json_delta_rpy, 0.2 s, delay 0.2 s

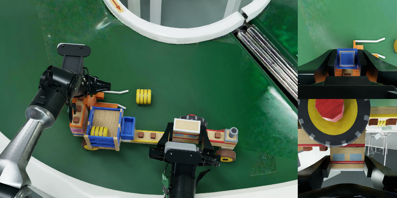R 375 2 122, 98 8 -20, -8 100 0, 63. L 445 283 110, 45 6 -89, 11 -99 -2, 31. Camera 10 22 1019, 42 9 -90, 20 -98 0

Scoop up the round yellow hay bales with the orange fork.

{"right": {"position": {"x": 3.5, "y": -19.4, "z": -2.0}, "grip": 0.31}, "left": {"position": {"x": 1.6, "y": -18.9, "z": 1.2}, "rotation": {"roll": 0.1, "pitch": -0.1, "yaw": -0.3}, "grip": 0.40}}
